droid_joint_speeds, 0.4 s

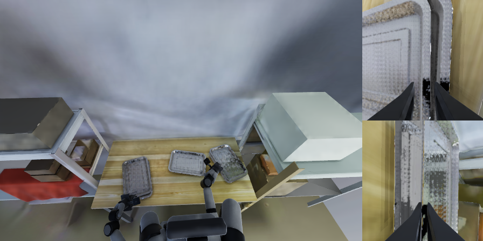R joints 27 2 -8 -123 -84 50 -25, 463 -286 52, 68 -53 -51, 20 -54 82, 6. L joints 47 19 54 -124 -16 -37 -77, 262 364 32, 55 -37 -75, -83 -22 -51, 23. Camera -53 47 1164, 68 -4 -73, -5 -100 0

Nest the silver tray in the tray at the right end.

[-0.01, -0.01, 0.02, 0.04, 0.02, -0.01, 0.02, 0.76, -0.01, -0.60, -0.02, -0.23, -0.85, -0.25, 0.55, 0.75]
